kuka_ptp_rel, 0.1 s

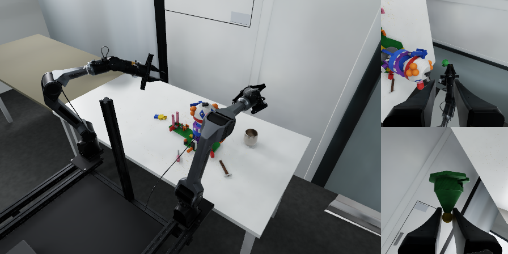R joints -3 119 -106 59 40 81, 589 -220 280, 76 48 -43, -65 61 -45, 14. L joints -25 66 -65 -21 27 -81, 326 103 379, 74 -53 -41, 47 -2 88, 27. Camera -458 -636 948, 63 45 -63, 59 -81 1

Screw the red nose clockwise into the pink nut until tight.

R: PTP_REL {A1 0.51, A2 -1.00, A3 0.45, A4 -0.02, A5 0.70, A6 -1.19}
R: GRIP(0.0)
L: PTP_REL {A1 0.32, A2 0.22, A3 -0.04, A4 0.62, A5 -0.37, A6 1.37}
L: GRIP(26.0)
